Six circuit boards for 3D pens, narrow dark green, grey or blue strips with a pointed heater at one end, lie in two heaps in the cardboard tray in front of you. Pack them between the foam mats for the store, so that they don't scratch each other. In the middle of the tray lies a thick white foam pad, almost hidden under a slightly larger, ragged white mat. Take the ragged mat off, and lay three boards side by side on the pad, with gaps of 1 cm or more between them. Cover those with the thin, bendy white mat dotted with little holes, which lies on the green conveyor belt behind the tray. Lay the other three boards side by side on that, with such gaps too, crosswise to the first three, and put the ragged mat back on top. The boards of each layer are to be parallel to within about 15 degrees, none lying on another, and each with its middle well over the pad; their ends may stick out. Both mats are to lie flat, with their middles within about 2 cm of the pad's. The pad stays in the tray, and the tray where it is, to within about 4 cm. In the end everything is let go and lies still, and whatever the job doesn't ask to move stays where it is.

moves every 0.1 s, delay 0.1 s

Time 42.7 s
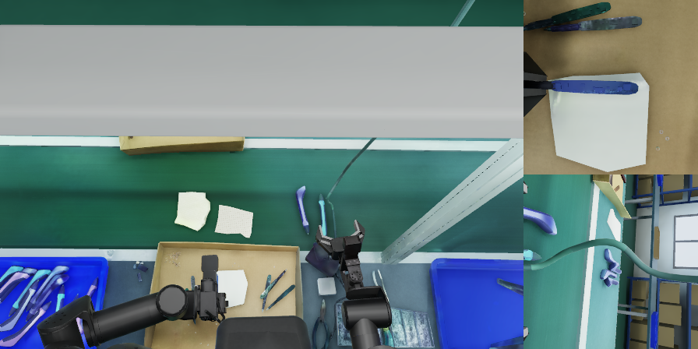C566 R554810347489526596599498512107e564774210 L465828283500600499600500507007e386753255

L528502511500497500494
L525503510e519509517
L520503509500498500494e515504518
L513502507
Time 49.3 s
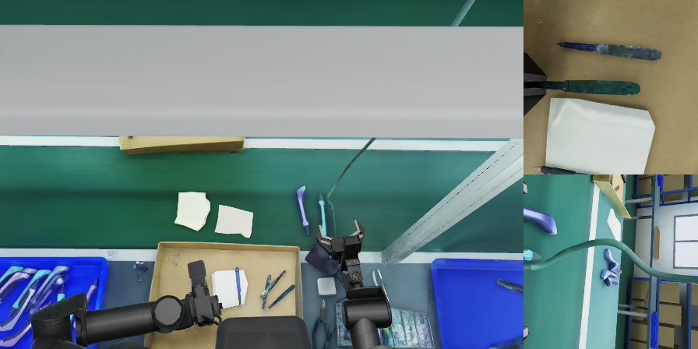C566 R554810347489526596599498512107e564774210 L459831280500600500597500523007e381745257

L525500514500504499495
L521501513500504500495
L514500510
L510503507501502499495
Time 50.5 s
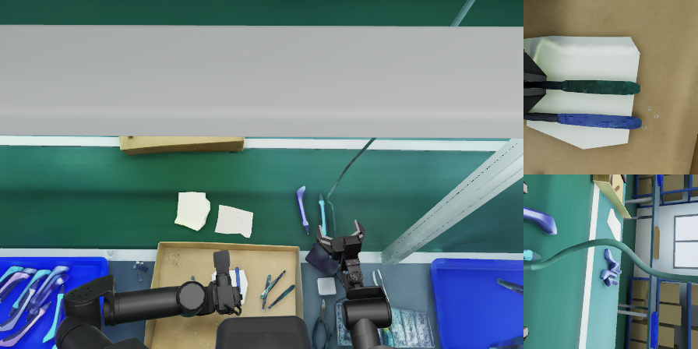C566 R554810347489526596599498512107e564774210 L470836286500600500599500513007e391751266

L501503501
hold
hold
hold
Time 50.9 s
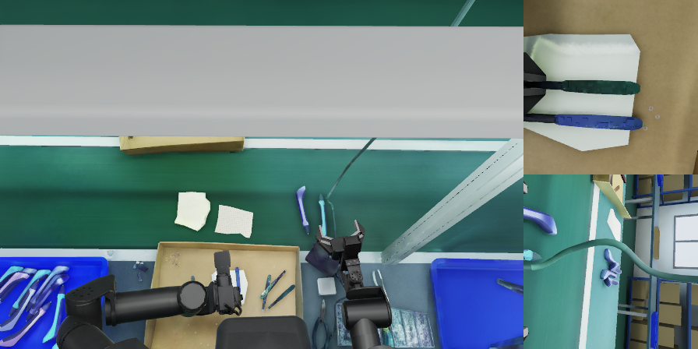C566 R554810347489526596599498512107e564774210 L470837286500600500599500513007e392751267

hold
L501499500500500500514
L501498500500500500514
L499489500500500500511
L497480500
L483481500
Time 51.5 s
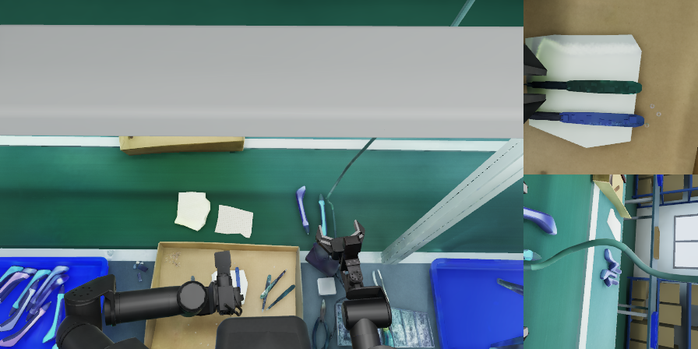C566 R554810347489526596599498512107e564774210 L469832285500600500599500512019e388748265

L470486498
L466488496
L468494496500499500505
L470500497500499500505
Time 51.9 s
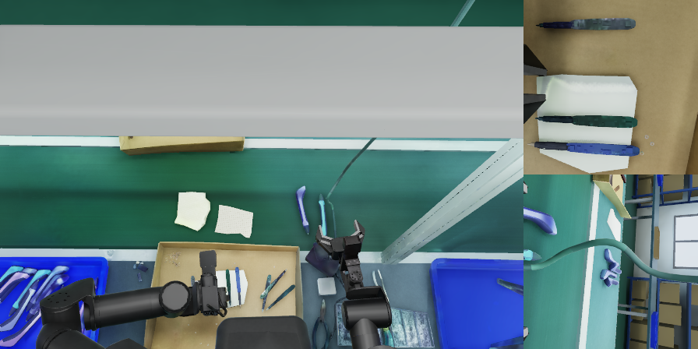C566 R554810347489526596599498512107e564774210 L456829284501600500599499513022e380741261

L472502497
L481501498
L485503498
L487504498500499500500
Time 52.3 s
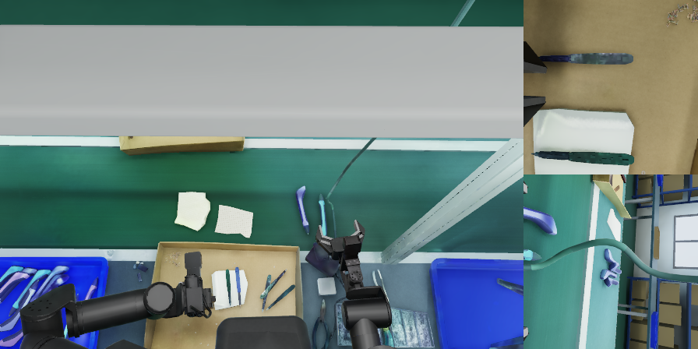C566 R554810347489526596599498512107e564774210 L450830284501600500599499513024e376737258

L486504498
L489504497
L490503498
L492502498
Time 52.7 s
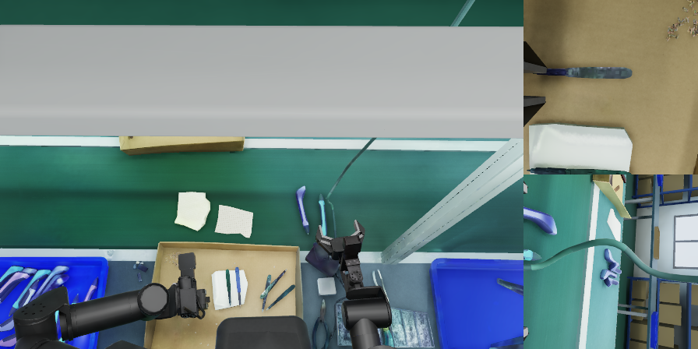C566 R554810347489526596599498512107e564774210 L445831283501600500599499514024e374735256

L493503499500499501505
L493504498500499501505
L492504498
L494502499
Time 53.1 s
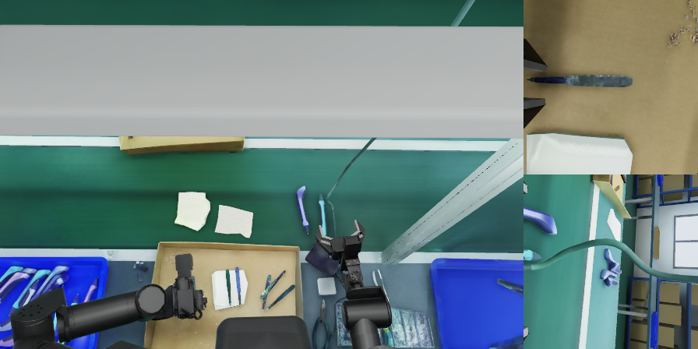C566 R554810347489526596599498512107e564774210 L443832283500600500599500514028e374735255

L497501499
hold
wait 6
L499505500
L499509501
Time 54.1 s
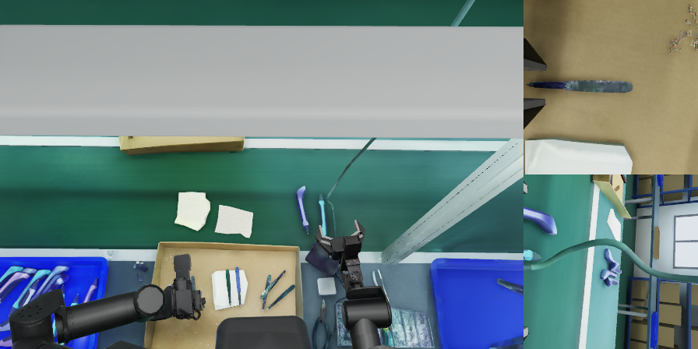C566 R554810347489526596599498512107e564774210 L442834283500600500599500515028e374735255

L501512500
L502514500
L501511499
L501507500
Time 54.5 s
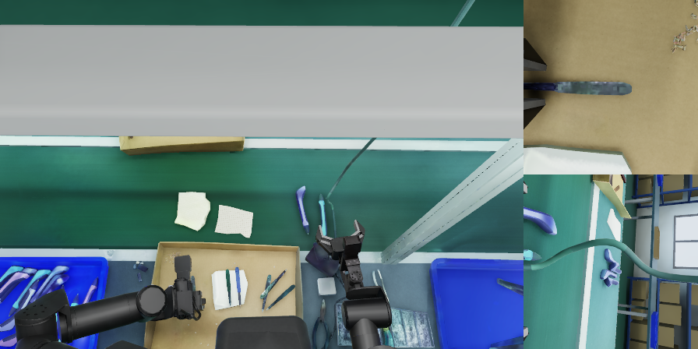C566 R554810347489526596599498512107e564774210 L442838283500600500599500515028e375736255

L501503500500500499472
L502501500500500499472
L500500500500500500485
L500500500500500500494
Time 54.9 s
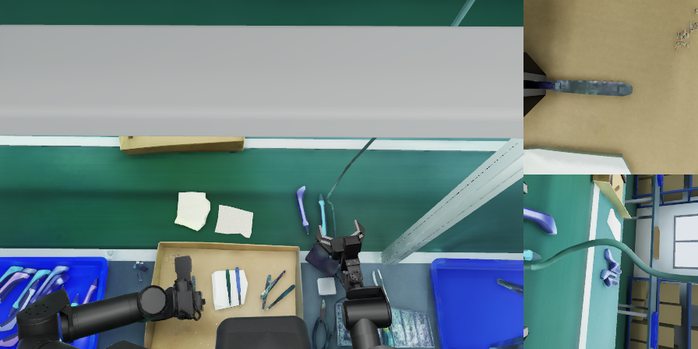C566 R554810347489526596599498512107e564774210 L442839283501600500599499515007e375737255

L500500500500500500494
L500500500500500500494
L502492500
L503484501
L516480505
L528481509
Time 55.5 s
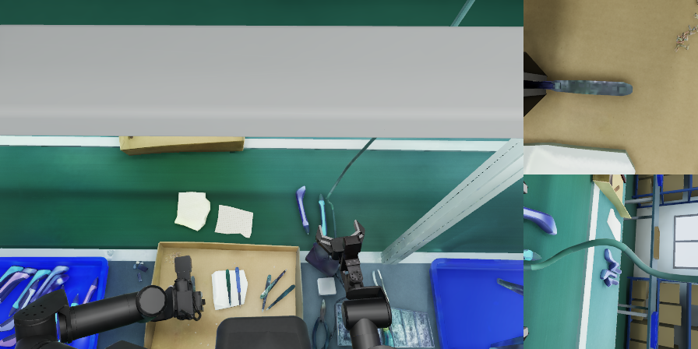C566 R554810347489526596599498512107e564774210 L443835283499600499599501515007e375737256

L530484508
L529491508501501499494
L528498507
L526500506500501499494
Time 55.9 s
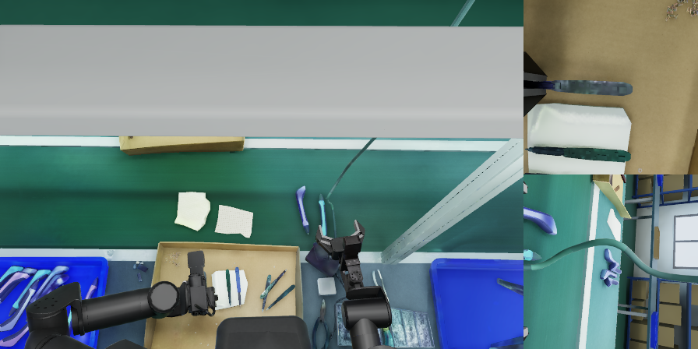C566 R554810347489526596599498512107e564774210 L455831285500600500599500514007e379741260

L517500505
L511503504
L509507503
L508508502500501500494
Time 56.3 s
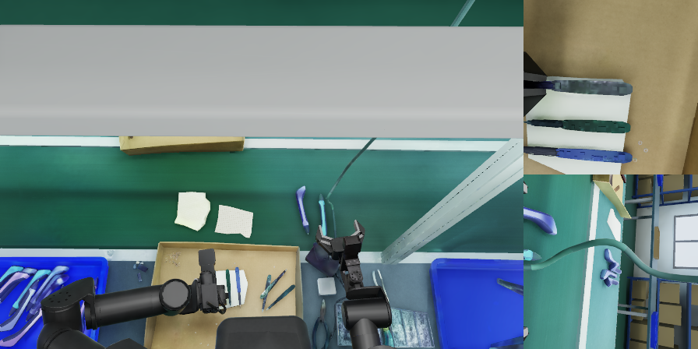C566 R554810347489526596599498512107e564774210 L461833287500600500599500513007e384745264

L507507501
L505505501
L504503501
L503504500
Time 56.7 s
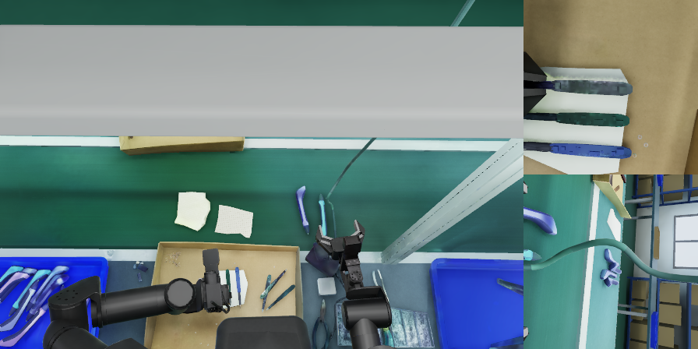C566 R554810347489526596599498512107e564774210 L462835287500600500599500513007e386747265

L502506500
L502506499
L502503500
hold
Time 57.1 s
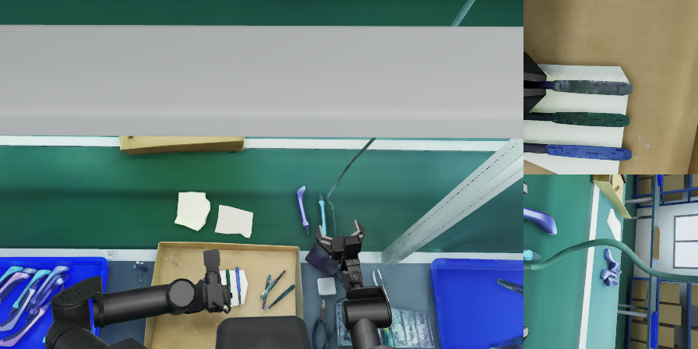C566 R554810347489526596599498512107e564774210 L463837287500600500599500513007e386747265

hold
hold
L501499500500500499514
L501499500500500499513
L500489501500502500512
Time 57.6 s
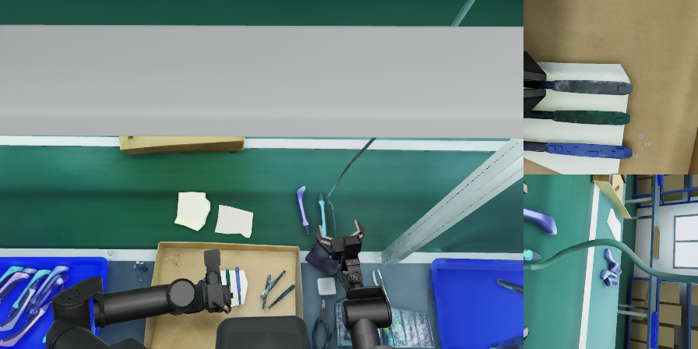C566 R554810347489526596599498512107e564774210 L463837287500600500599500513017e386747265

L501480502500504500500
L504471520501511500508
L506467534501517500507
L507478545502516499511
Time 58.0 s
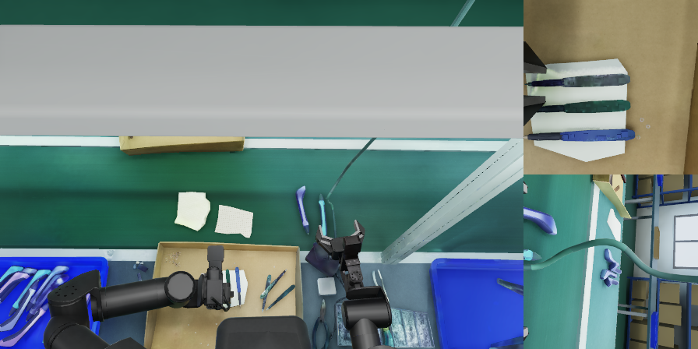C566 R554810347489526596599498512107e564774210 L464827292500600498600500496026e388743270

L506492544502513499508
L505497539501512500505
L506498538501512500508
L506499538501513500508
